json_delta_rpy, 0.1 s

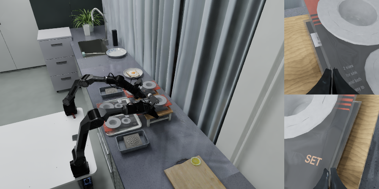R 526 -190 140, 65 44 -62, 37 -90 -24, 0. L 526 -41 144, 72 -35 -60, -34 -93 13, 0. Camera 84 -1063 977, 31 75 -59, 92 -38 0

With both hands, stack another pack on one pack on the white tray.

{"right": {"position": {"x": -1.8, "y": -0.9, "z": 4.0}, "rotation": {"roll": 0.1, "pitch": -0.6, "yaw": -0.1}}, "left": {"position": {"x": -1.3, "y": 1.2, "z": 3.8}, "rotation": {"roll": 0.1, "pitch": -0.6, "yaw": 0.1}}}
